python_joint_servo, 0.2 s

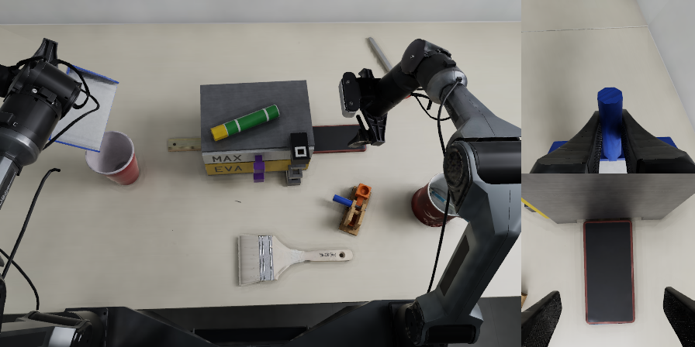R joints -1 122 -87 23 64 -102, 408 -224 80, -1 35 -93, 100 3 0, 94. L joints -11 93 -73 41 60 -106, 379 355 257, 44 51 -73, 90 -29 34, 17. Camera -3 -2 848, 36 -3 -93, -3 -100 2
right.servo_j([-0.010, 2.127, -1.526, 0.398, 1.109, -1.788])
right.gripper.move(0.094)
left.servo_j([-0.196, 1.621, -1.266, 0.710, 1.052, -1.846])
left.gripper.move(0.017)

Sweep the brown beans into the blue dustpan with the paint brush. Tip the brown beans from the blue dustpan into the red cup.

left.servo_j([-0.226, 1.526, -1.200, 0.575, 1.018, -1.788])
left.gripper.move(0.000)
